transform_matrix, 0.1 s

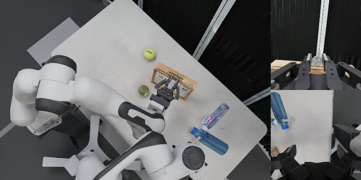R 302 -380 344, 2 1 -100, -100 0 -2, 85. L 560 -128 249, 96 28 0, 28 -96 8, 23. Camera 175 -276 1430, 18 19 -97, 73 -68 0
right matrix: 0.000 -1.000 0.016 0.302 -1.000 0.000 0.014 -0.380 -0.014 -0.016 -1.000 0.344; gripper: 0.085
left matrix: -0.025 0.283 0.959 0.560 0.080 -0.956 0.284 -0.128 0.997 0.084 0.001 0.249; gripper: 0.023

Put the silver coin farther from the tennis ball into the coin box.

right matrix: 0.000 -1.000 0.016 0.302 -1.000 0.000 0.015 -0.380 -0.015 -0.016 -1.000 0.344
left matrix: -0.024 0.282 0.959 0.564 0.086 -0.955 0.283 -0.126 0.996 0.089 -0.001 0.249; gripper: 0.000
